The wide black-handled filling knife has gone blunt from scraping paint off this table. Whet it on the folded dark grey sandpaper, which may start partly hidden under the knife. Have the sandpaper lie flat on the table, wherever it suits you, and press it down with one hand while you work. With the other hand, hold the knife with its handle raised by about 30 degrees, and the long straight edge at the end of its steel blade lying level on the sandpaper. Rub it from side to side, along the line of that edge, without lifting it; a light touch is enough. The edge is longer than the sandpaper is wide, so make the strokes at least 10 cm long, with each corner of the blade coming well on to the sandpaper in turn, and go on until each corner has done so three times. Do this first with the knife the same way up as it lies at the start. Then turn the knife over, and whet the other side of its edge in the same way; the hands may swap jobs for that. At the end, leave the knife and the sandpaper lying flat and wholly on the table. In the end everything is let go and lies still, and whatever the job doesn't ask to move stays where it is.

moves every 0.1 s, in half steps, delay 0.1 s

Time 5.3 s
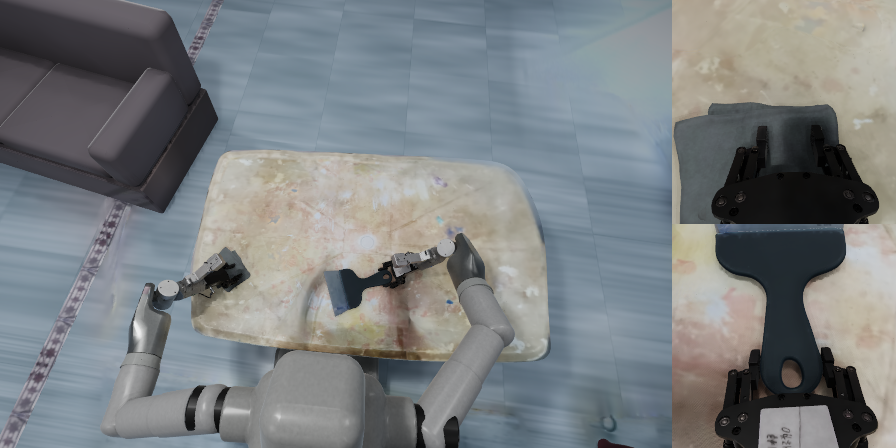C566 R552803336425564480475501597055e602719281 L422802342559565548562501422039e383738233

L563506490
L563506490
L555506492
L547506493
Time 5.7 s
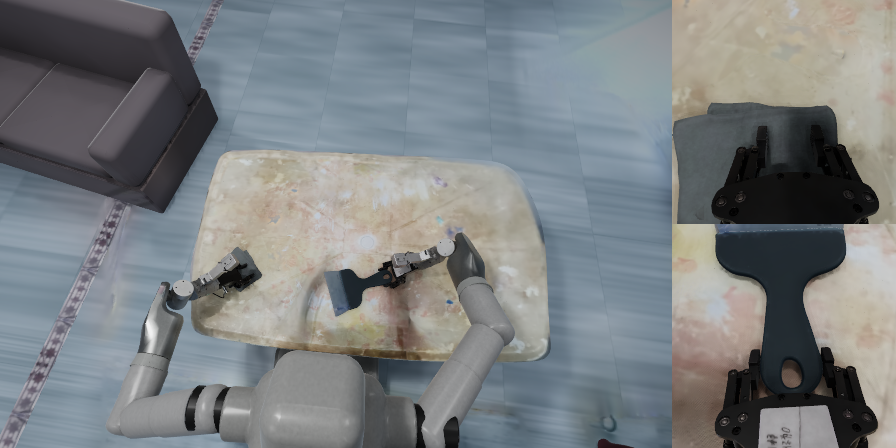C566 R552803335426564480475501597055e602718282 L434802342560564548562501421039e385741233

L529506492
Re497490507 L515506492
Re497490507 L507506493
L507506493
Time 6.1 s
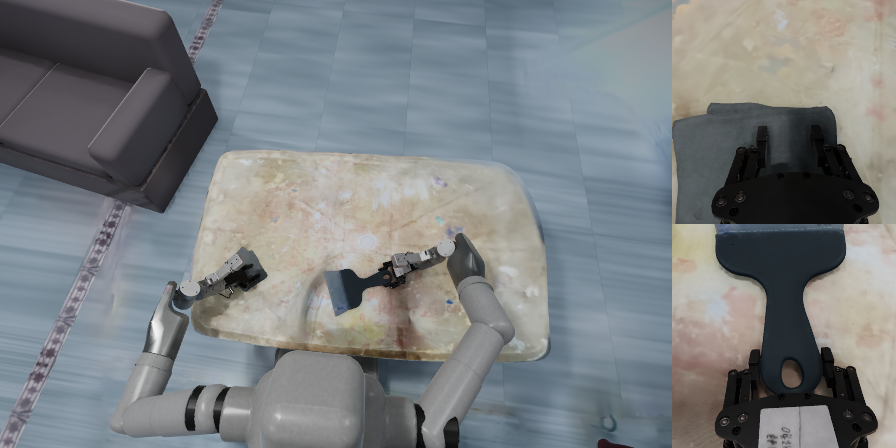C566 R552803336426564480475501597055e601717282 L437802342560564548562501421039e386742234

L507506493
L505506493
L505506493
L505506493
L505506493
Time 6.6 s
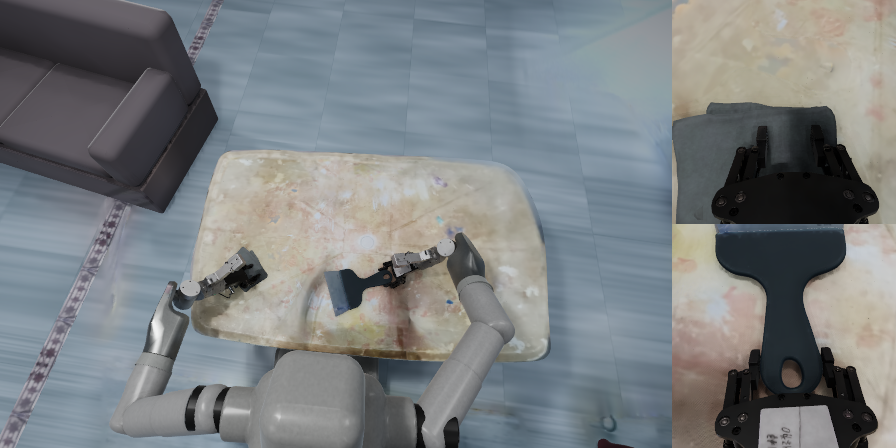C566 R552803336426564480475501597055e601717283 L437803342560564548562501421039e386742234

L505506493
L505506493
L505506493
L505506493
R488480504499504494490 L505496493498504498500
R477460506500508490490 L503486493498506498500
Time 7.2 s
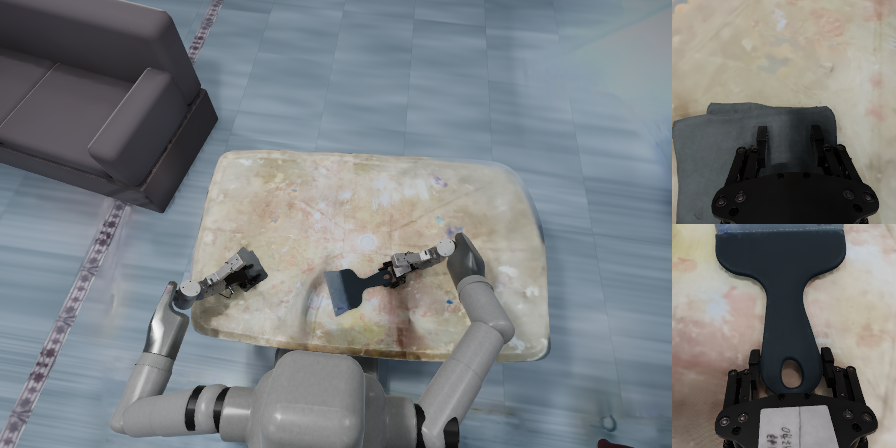C566 R551802336427565481477502597055e602714282 L437803341561564547561500421039e385741234

R451442511502510486490 L497476496498508500500
R429438515503514481490 L492466503500508500500
R398432520503514481490 L483458511502510500500
R384432522503514481490 L476458512504512501500
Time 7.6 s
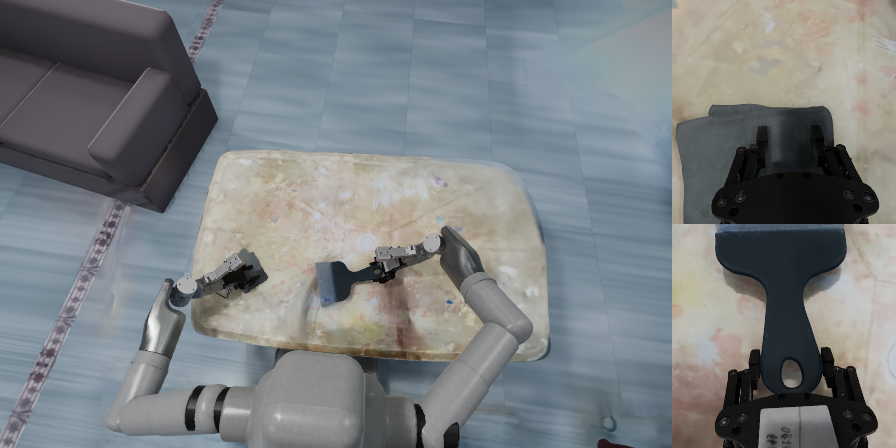C566 R541793339434574488487504599055e605704282 L437799340563565542557498418039e384739235

R370436524503512481490 L462466516504512501500
R362438523503510481490 L454474515502514500500
R360446523503510481490e433490549 L450486516502514500500
R358450526502510484490e419500553 L452492517502512500500
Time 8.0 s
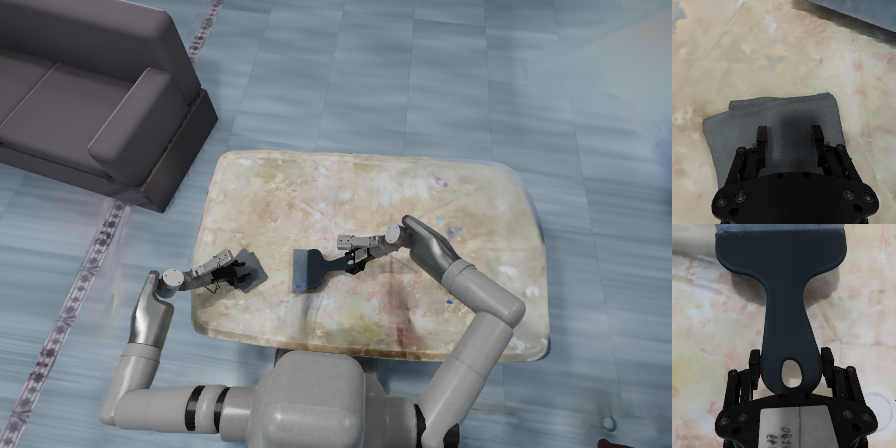C566 R513781345448585498501504600055e594695290 L428794341568565535546499411039e381736240

R358456524502512486490 L458500515502510500500
R364462525503514481490 L462502516502510502500
R382470522501512482490 L468504513502510500500e495486533
R396476518502512484490e391506529 L474502512502508500500e495484531
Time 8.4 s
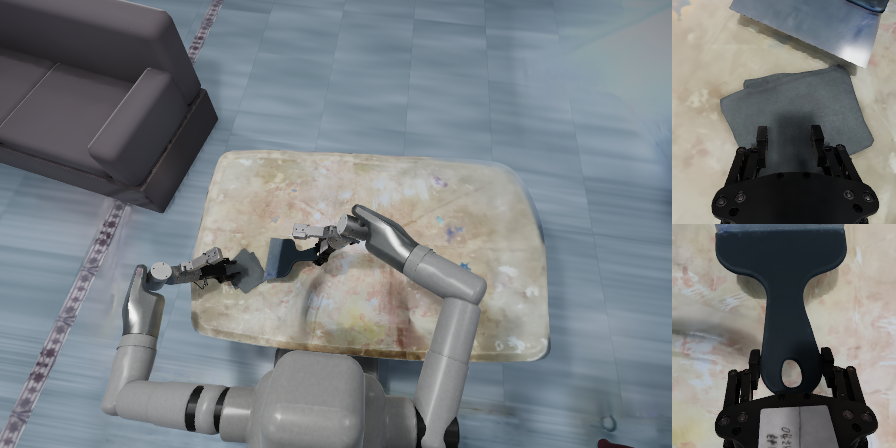C566 R487775350460592502512503599055e574695299 L421796343571564530539499408039e381735246

R423488516502510488490e414512517 L475504508500508502500
R434494508501508492490 L481502509502508500500
R466498505501506496490 L491498509
R484496500 L499494508e495490507
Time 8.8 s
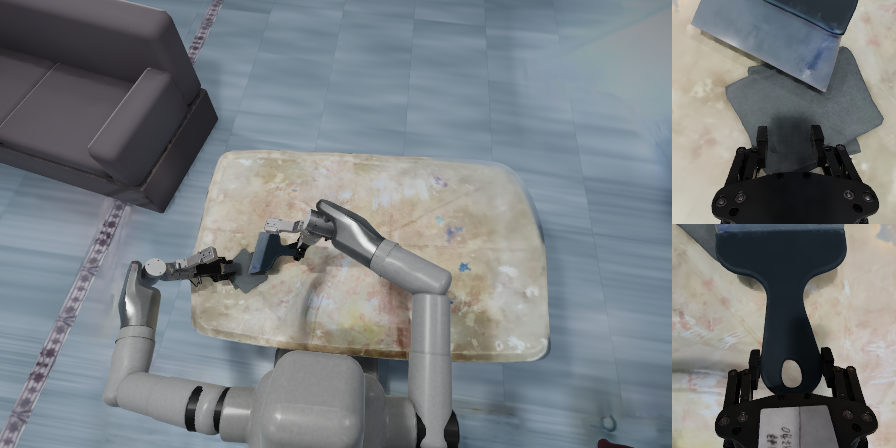C566 R476774353468594506518500598055e560695302 L417798343571565526535499406039e381734250

L501494504e494488503
L496494503
L499492504
L499492506
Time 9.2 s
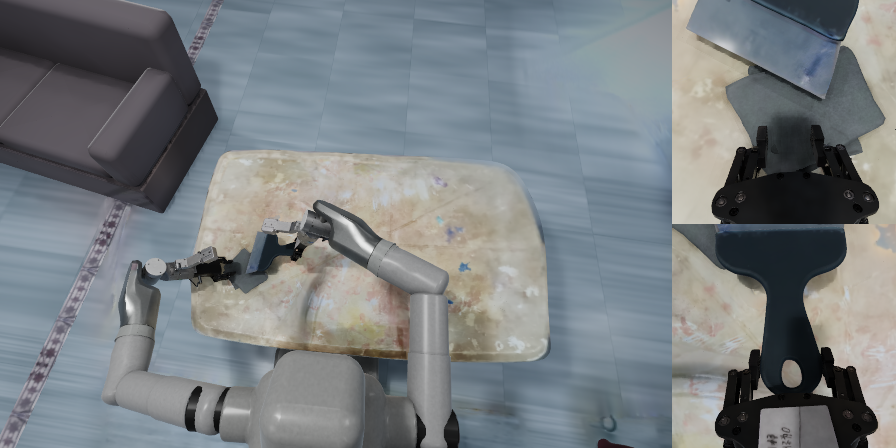C566 R475774353468594507519500598055e559696302 L417798343572565526535499406039e381733251

L499492504
L500496502
hold
hold
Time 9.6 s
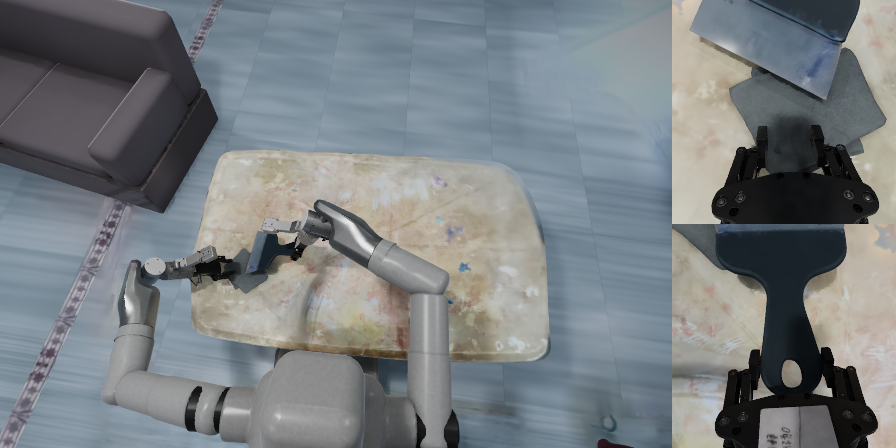C566 R475773353467594507519500598055e559696302 L417797344572565526535500406039e381734251

hold
R501506496498498498490 L508508499
R503512493 L514516498
R505518495 L517526495
R503520493 L517530493e499498504
R503518495499500496490 L512528496e497492507
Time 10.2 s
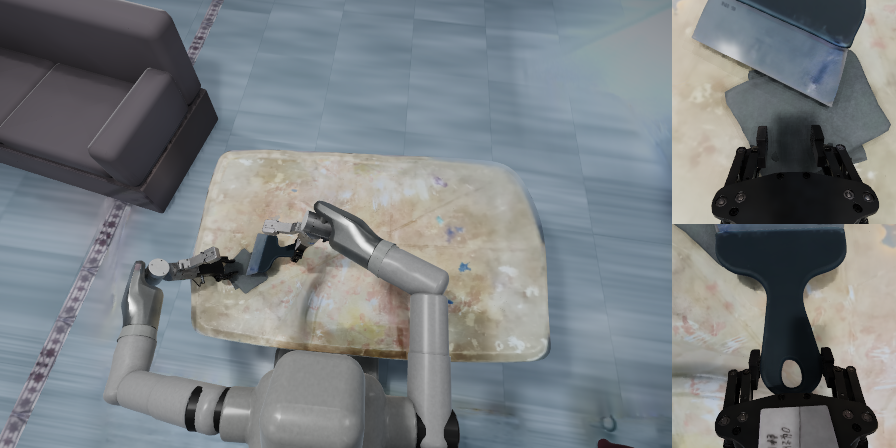C566 R475775352467594505518501598055e559696302 L420800344572564527535500406039e382734251

R504516497 L501524496
R500510498 L498514498
R500506498 L498512498
R500504498 L497512496
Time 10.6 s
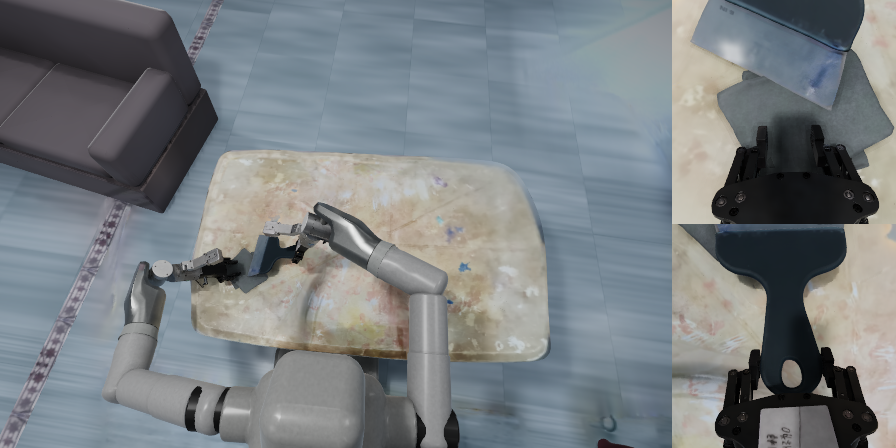C566 R475777352468595505518501598055e559697302 L421802344572564527534500406039e381734252

R500504498 L497510496
R500504498 L497510496
L497510496
L497510496
L497510496
L497508496
L497508496
L497510496
L497510496
L497508496
R502500500500500500507 L497508496
R502502502 L497510496
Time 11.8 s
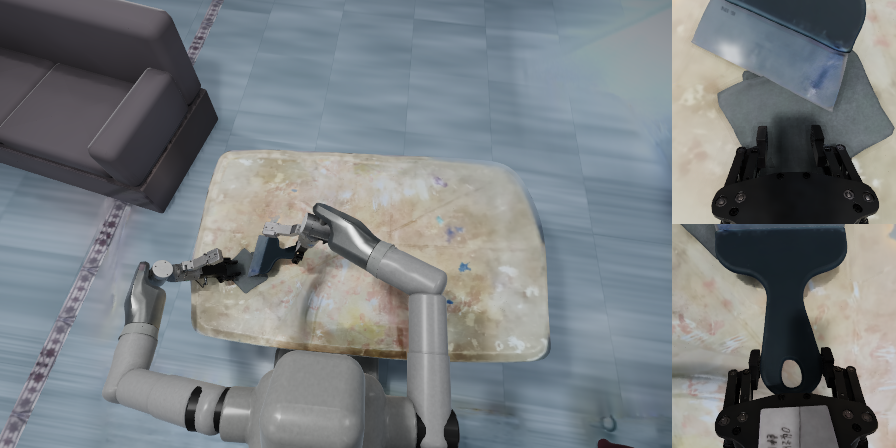C566 R475778351469595505518501598055e558697302 L421803344572564527534501406039e381734252

R499502480 L497510496
R494500458 L497508496
R489496439 L497508496
R488496433 L497510496
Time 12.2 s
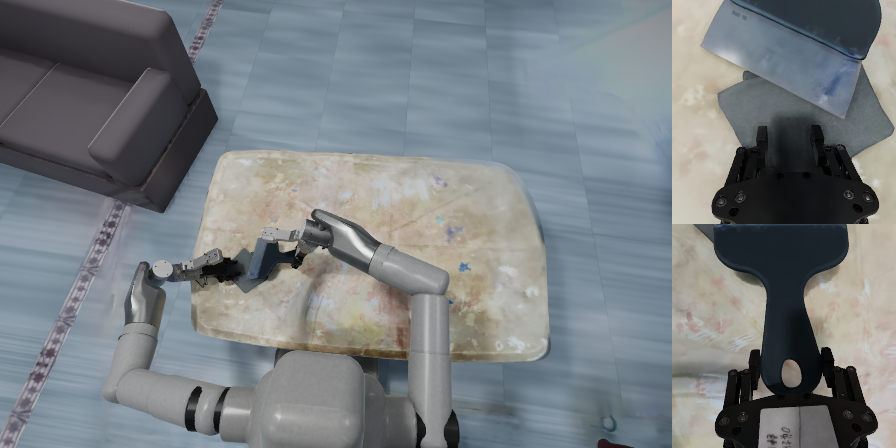C566 R475779346470595506518500598055e561699302 L421803344572564527535501406039e381734252

R485496429 L497510496
R485496429e518506497 L499508496
R485496429e514502498 L499508496
R493496438 L497508496
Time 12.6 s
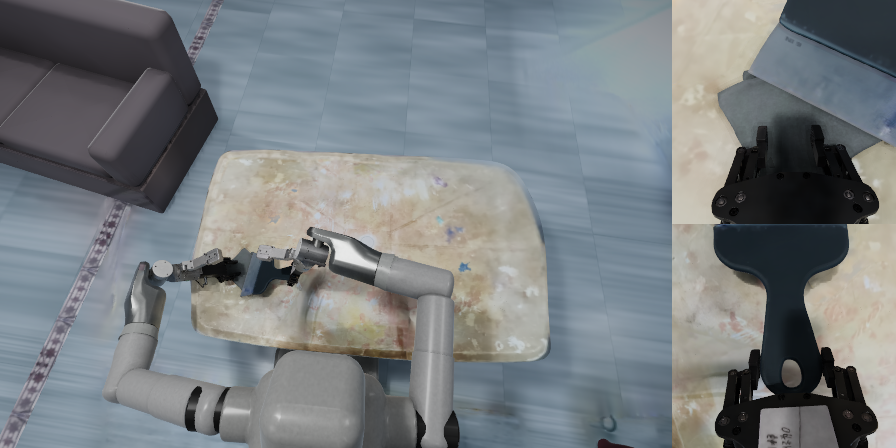C566 R472779331469595505518501598055e565702302 L421803344572564527535500406039e381734252

R491496441 L497508496
R487498443 L499510496
R496498488e498476502 L499510496
R505496532e490444503 L497508496
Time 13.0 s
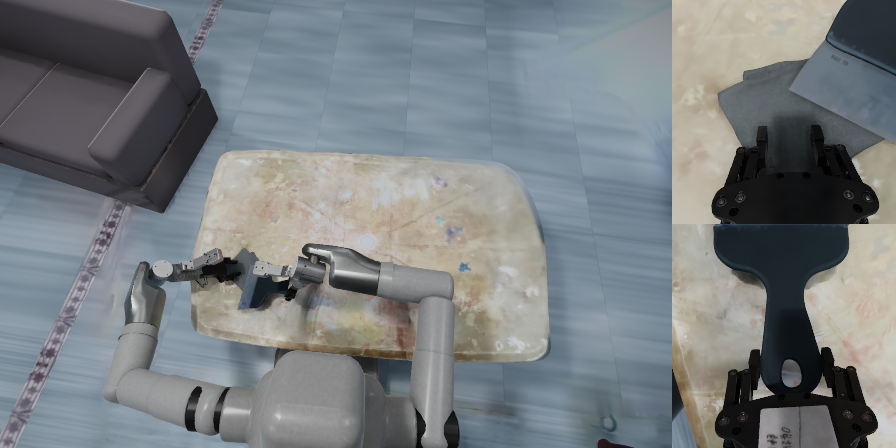C566 R470779320468595503517503598055e567704301 L421803344572564527535500406039e381734252

R517494570 L497508496
R513496575 L499510496
R513496575 L499510494
R514496577502502498500e472462500 L499508494
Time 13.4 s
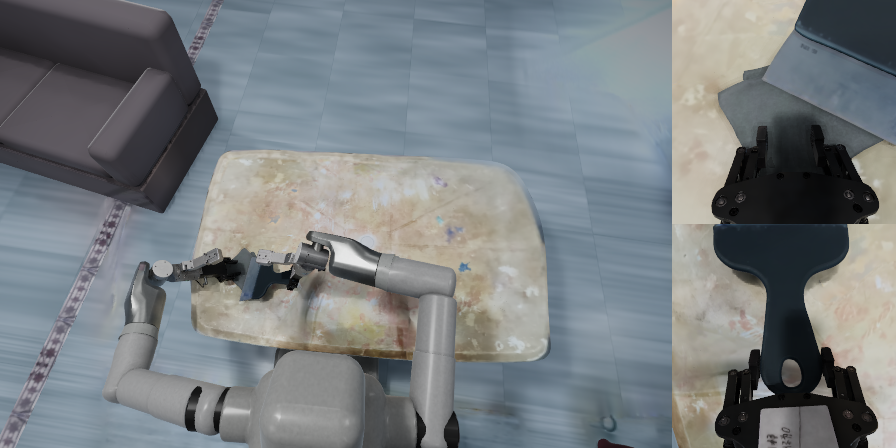C566 R473779333469595504517502599055e564697302 L421803344572564527535500406039e381734252

R513496575e468468501 L499508496
R516496577 L497510494
R514496569 L499510494
R512496563 L499508494
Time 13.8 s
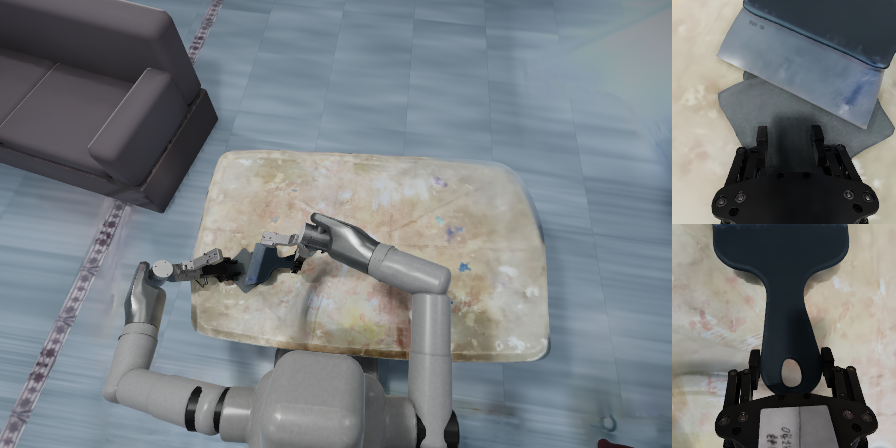C566 R475779347470595504518502598055e559693302 L421803344572564527535501406039e381734252

R500496516 L499508494
R494496473 L499510494
R487496439 L499510494
R488496435 L499508494
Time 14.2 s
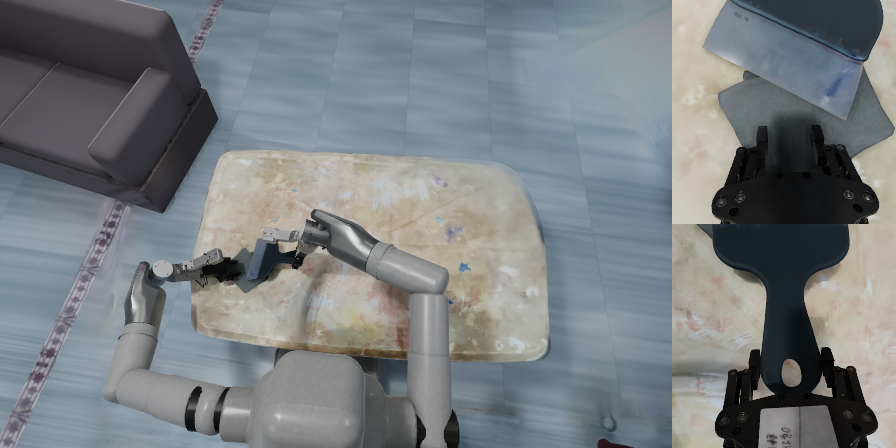C566 R475779344471595506518500598055e559693302 L421803344572564527535501406039e381734252

R487496431 L499508494
R487496429 L499510494
R485496429 L499510494
R486494431 L499508494
